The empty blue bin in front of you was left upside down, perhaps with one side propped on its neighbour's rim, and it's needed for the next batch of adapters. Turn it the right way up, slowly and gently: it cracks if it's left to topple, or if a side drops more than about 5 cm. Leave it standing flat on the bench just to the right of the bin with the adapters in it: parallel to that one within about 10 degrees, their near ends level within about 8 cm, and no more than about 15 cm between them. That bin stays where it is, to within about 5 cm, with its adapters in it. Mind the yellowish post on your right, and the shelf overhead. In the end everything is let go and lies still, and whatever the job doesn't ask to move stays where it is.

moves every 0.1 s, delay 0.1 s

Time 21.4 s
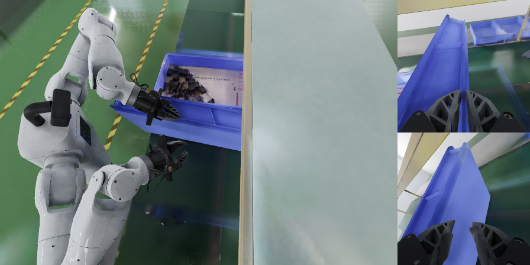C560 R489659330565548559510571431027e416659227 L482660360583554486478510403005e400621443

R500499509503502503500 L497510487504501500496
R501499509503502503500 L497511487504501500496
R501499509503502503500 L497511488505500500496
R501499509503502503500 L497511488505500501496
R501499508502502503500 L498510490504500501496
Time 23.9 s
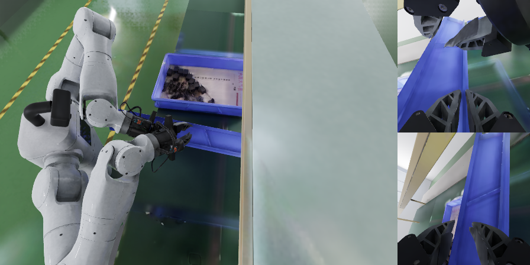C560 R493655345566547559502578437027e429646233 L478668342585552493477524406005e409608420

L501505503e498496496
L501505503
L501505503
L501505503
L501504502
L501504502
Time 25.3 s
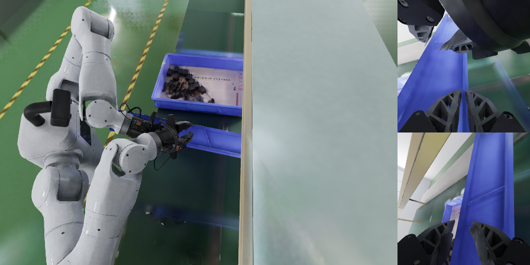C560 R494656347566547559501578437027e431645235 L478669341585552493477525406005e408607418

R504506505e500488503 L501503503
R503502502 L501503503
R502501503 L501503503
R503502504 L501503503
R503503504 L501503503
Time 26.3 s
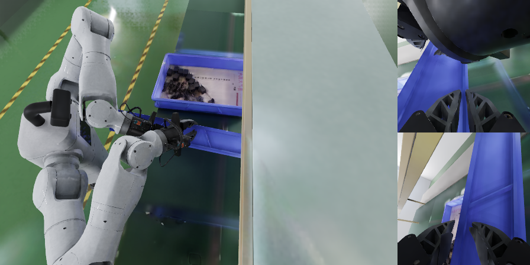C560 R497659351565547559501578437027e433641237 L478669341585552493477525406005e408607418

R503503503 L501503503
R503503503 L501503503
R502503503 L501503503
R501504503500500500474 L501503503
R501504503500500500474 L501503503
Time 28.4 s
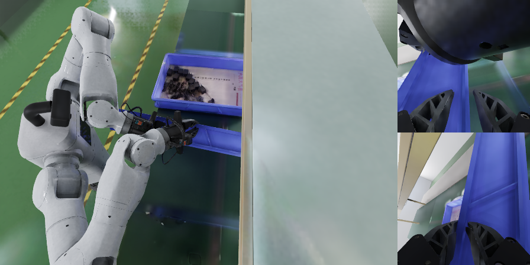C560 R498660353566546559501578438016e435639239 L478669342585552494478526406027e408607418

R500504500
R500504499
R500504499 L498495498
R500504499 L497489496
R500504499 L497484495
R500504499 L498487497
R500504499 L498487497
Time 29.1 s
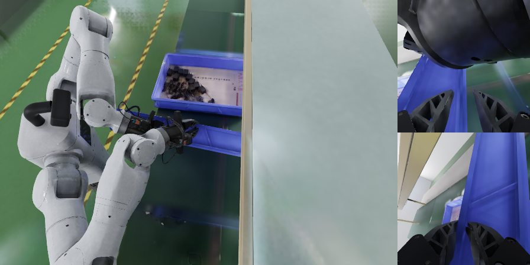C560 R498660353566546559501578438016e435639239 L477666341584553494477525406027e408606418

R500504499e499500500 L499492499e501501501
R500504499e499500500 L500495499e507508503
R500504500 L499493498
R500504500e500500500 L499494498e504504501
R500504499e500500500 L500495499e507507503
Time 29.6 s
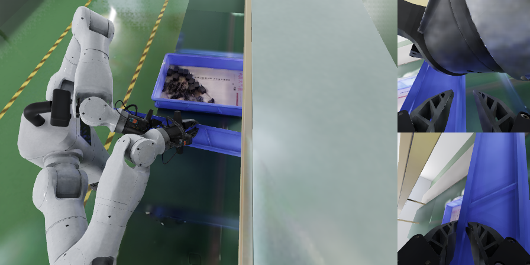C560 R498660353566546559501578438016e435639239 L476663340585553494477525406027e409607419

R500504499e499500499 Le510511504
R500504499 L499494498
R500504499e500501500 L499494498e502502500
R500504500 L500494499
R499505494 L500492503497500499500
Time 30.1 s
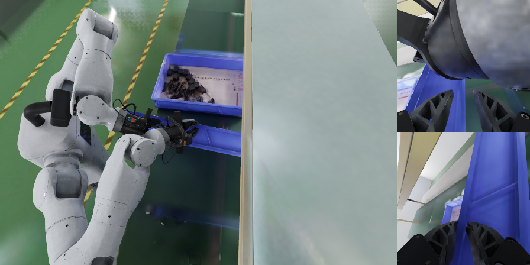C560 R498660353566546559502578437016e435640238 L475661339585553494477525406027e410610420

R498506489500499501490 L499488506494500499500e486495512
R497506486 L499488507493500499500e484494513
R498507486502500500490 L500490507496499498500
R499507486 L500494506497499499500
R499507486502499500490 L500496505497500500500
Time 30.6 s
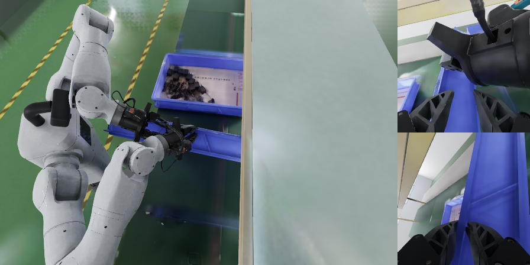C560 R497662348565546561502579439016e431644234 L475656342585551490478518404027e406609425

R500507485 L500496505497500500500
R500507485502500501490 L499496504497500500500
R501506485503501501490 L499496504497500500500
R501506484 L500496504497500500500e493499507
R501506484502500500490 L500497504497500499500e493499506
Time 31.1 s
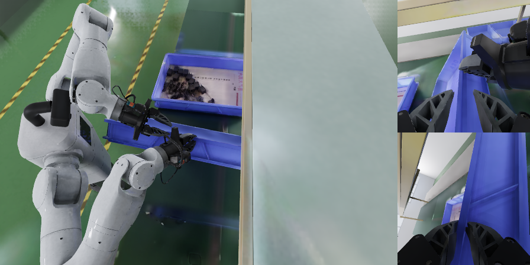C560 R496666342563544563502581441015e424652230 L475655344585550487478512403027e404610429

R502503489 L500497504
R503503489 L500498504
R503505488502501500490 L500497506498500500500
R503505485 L500496507497500500500
R503506485 L500496507497500500500
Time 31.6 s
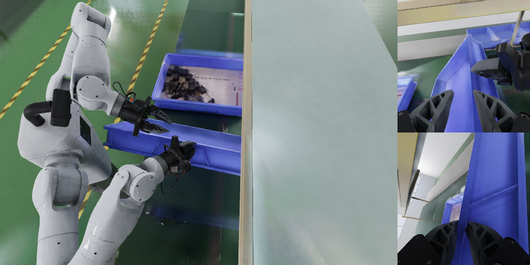C560 R496668336563544565502582443015e417657227 L475653347586549486479509403027e401611432

R503505485501500500490 L500497507497500499500
R502505485 L500497507
R503505485502501500490 L499498507497500500500
R504504485502501500490 L500498507497500500500
R504502489 L500498504
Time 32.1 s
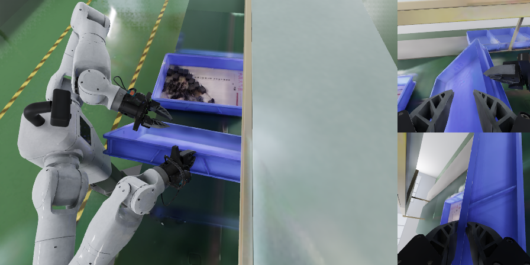C560 R496672330561544566501583444014e411663225 L475652351586548483479504402027e398613437

R504502489502501500490 L500498504499501500500
R504503488 L500498507498501500500e498511511
R505504486502501500490 L500498509497500499500e498513512
R505505486e490515501 L499499509497500500500
R505505486502501500490e490516501 L499498509497500500500
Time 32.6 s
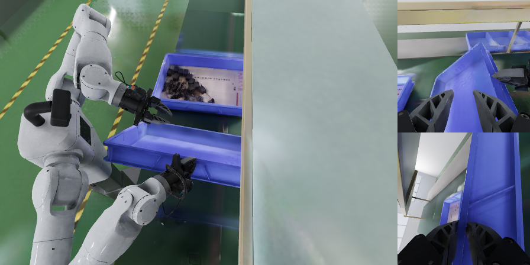C560 R496676324560544567500584445013e406667225 L475651354586547481478500402027e397617442

R500500500500500500490 L500500500500500500500
R500500500 L500500500500500500500
R499496505 L500499502
R498496505 L501498502
R498497504e501496499
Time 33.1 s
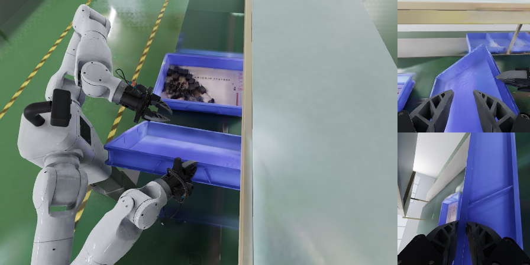C560 R497677322561544566498584445013e405669225 L475651356586547481479499402027e395619444

R498498503
R498498503
R498497503
R498497503
R498497503
R498498503
R499500500 L500499506499500500500
R499502497502500500490 L500499512497500499500
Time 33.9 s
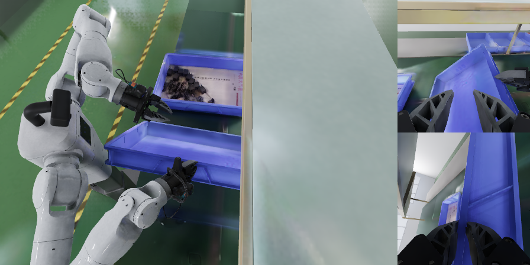C560 R497677323561544566499584445013e405669225 L475651356586547480478498402027e395619444

R500505495 L500498516496499499500
R500505495502501500490 L499500515496500500500
R501506494502502500490 L500500515496500500500
R501507493502502501490 L500500515497500500500
R502507493 L499500513497500500500
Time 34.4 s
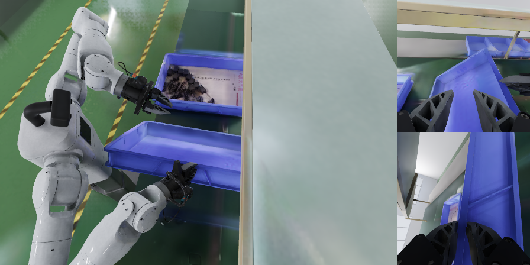C560 R497679321562542567499585448013e402671225 L475649363587544477478492403027e389625451

R503508490502501501490 L499500512
R504511487 L500501511498499500500
R505512485 L500501511e494514508
R506512485501501502490 L500502511498500500500e493515508
R506512484 L500501511497500500500
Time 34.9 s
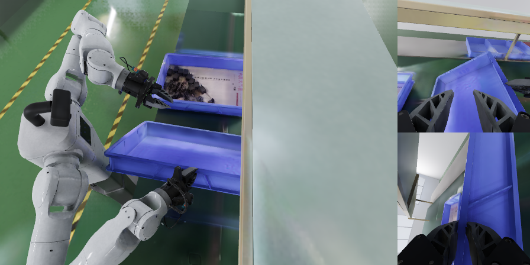C560 R497682317561540568499587450013e398673225 L475649368587543475478489403027e384630455

R507512483501502502490 L500501511
R506511484 L500501510498500500500
R506512485501501502490 L499501510497500500500
R506512486 L499501511
R506512485e495508502 L500501512498499500500
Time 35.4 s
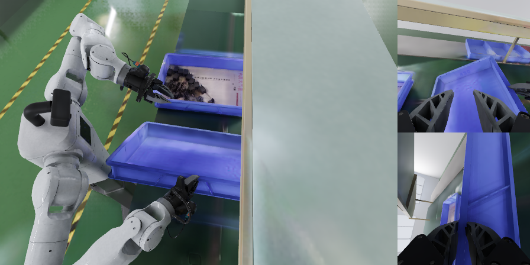C560 R499687312559541570497587452012e395675225 L475649374587541473478484404027e379635458

R505512485e494509502 L500501512
R505511486501501501490 L500502511498500500500
R506510486 L500502511
R505509487 L500503510498499500500
R504510488501501501490 L500502510
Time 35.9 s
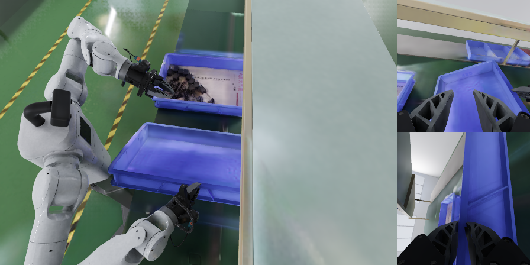C560 R500693307558541570496588452011e393677226 L475649379587540472478482404027e373640460

R504511488 L499502510498500501500
R503513487 L500501512497500501500
R503513487 L501501513
R503514486501502500491 L501502513498499500500
R503514486 L500502512
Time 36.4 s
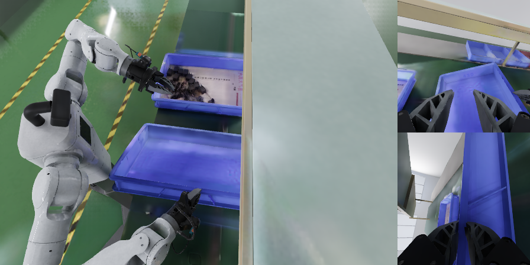C560 R501697303558540571496588454011e391678226 L475649384587539471478478405027e368643461

R502511488 L500502509498500500500
R502512489 L501501509
R502514489 L501502512498499500500
R501516487 L501502513
R500516488 L500502513498500500500
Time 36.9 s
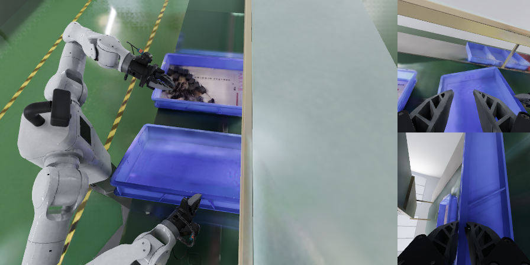C560 R501703299558539571496589454011e389680227 L475649389588538470478476406027e364647462

R501516488 L500502513
R501515488500501501490 L501502514498499500500
R501512491 L500501508
R501512492 L500502508498499501500
R500514491 L500502510
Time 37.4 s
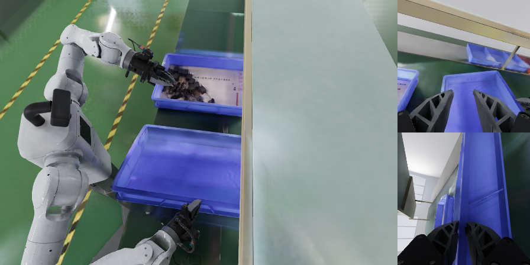C560 R501708295558539571496589455012e388681227 L475650394588537469478473406027e359650462

R500516491 L501502513498500500500
R500516491 L501502513
R500516492 L501503513498499500500
R500516492501500501490 L500502512
R500513493 L500502510498499500500
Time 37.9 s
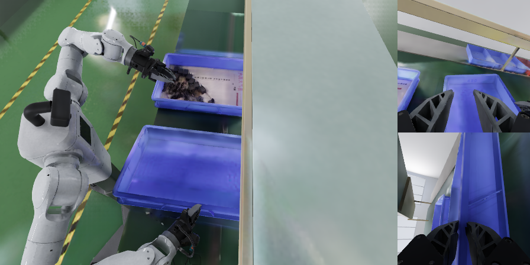C560 R501715292559539571496589455013e387682228 L475650400588535468478471407027e356652462

R500514495 L500501505
R500515496 L500501502
R499512497
R499512502
R500514506
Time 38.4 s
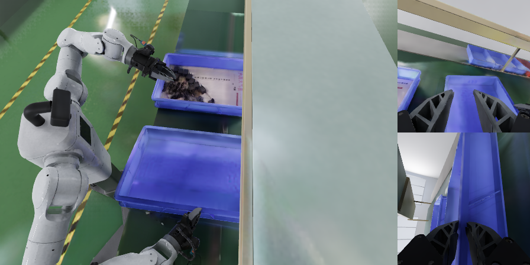C560 R501721290559538571495589456013e388683228 L475651401588535468478470407027e354653462

R499512506
R498511509
R499511511
R498511510
R499509511
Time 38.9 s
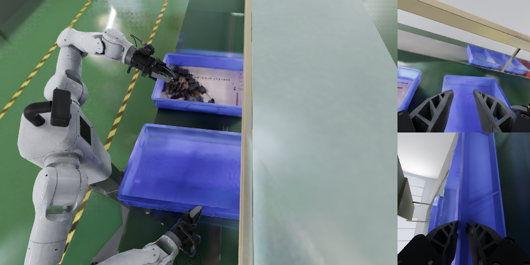C560 R502726293560538571495589455014e390684228 L475651402588535468478469407027e354654462

R499510513
R499509513
R499508513
R499508515
R499508514
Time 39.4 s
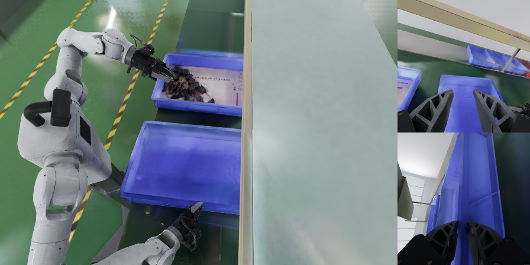C560 R503730298560539570495589455014e393684228 L475651402588535468478469407027e354654462

R499507515501499500490
R499506515
R499505514e508498499
R499504514e509498499
R499504514
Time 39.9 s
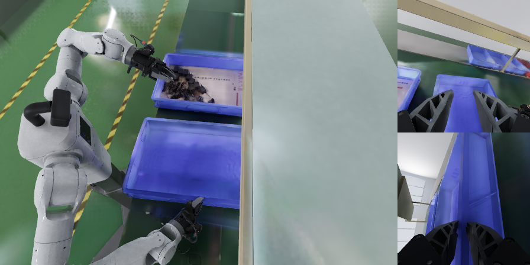C560 R504733304560538570495590456014e396685229 L475651402588535468478469407027e354654462

R498504513
R498503509
R499502509
R499502509
R499502510
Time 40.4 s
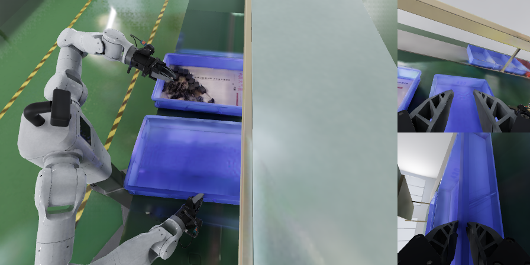C560 R504735308560538571495590456015e399685229 L475651402588535468478469407027e354654462

R499502509
R499501508
R498501507
R498501507
R498501507
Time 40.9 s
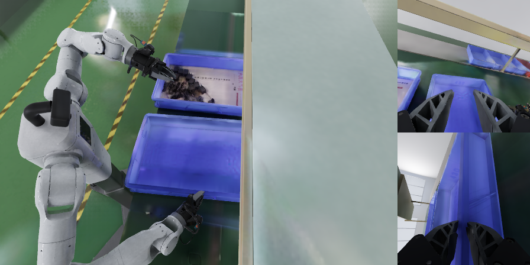C560 R504736311560538571495590456015e400686229 L475651402588535468478469407027e354654462

R498502505
R498504503
R498505501
R498506500
R498506499
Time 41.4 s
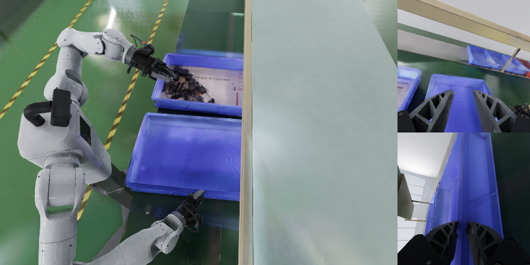C560 R504737312559538571496590456015e401687230 L475651402588535468478469407027e354654462

R498505499
R497505498
R497506498
R498506498
R498506498
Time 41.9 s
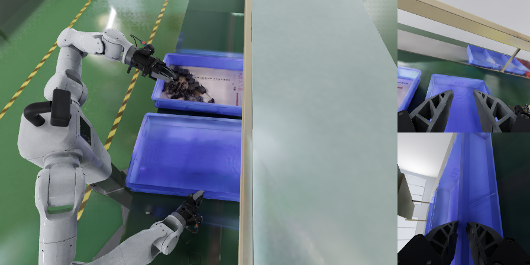C560 R504738312559537571496590456015e401687230 L475651402588535468478469407027e354654462

R499505499
R499504499
R499502499
R499502500
R499502500
R499502500
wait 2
R499501500500500500522
R499501500500500500522
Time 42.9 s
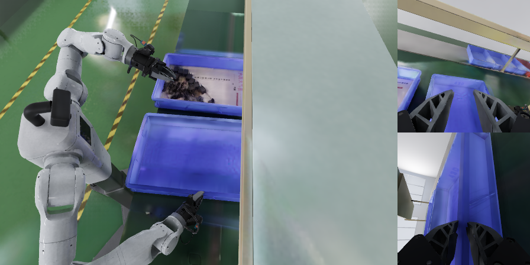C560 R504739311559538571495590456017e401688230 L475651402588535468478469407027e354654462

R500500500501500500517
hold
R501501498
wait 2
R497498495
R493495491
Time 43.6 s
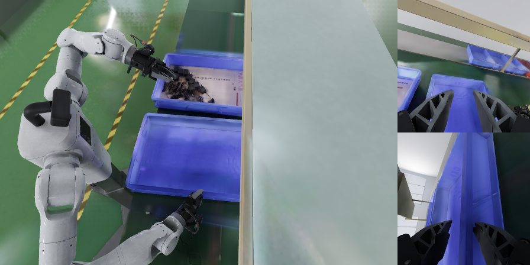C560 R504739311559537572496590457035e400688230 L475651402588535468478469407027e354654462

R494497494
R493498494
R491495492
R494496495
R491492491
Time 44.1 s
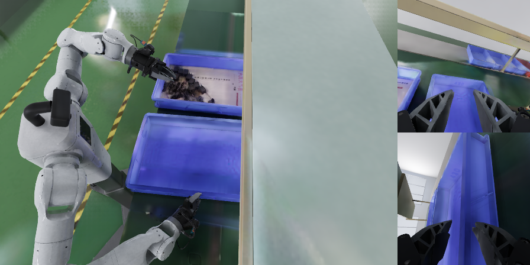C560 R501737307559537572496590457035e396685229 L475651402588535468478469407027e354654462

R486486486
R486480484
R487478486
R490474488
R492473489
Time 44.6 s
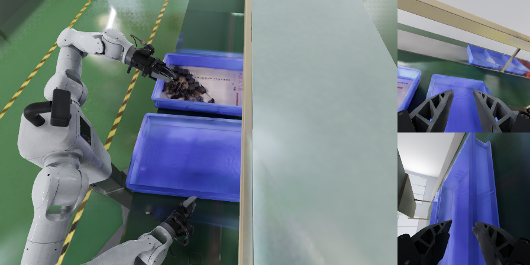C560 R495728301559537572496590457035e387682228 L475651402588535468478469407027e354654462

R493472491
R493472493
R496483496
R499494499
hold
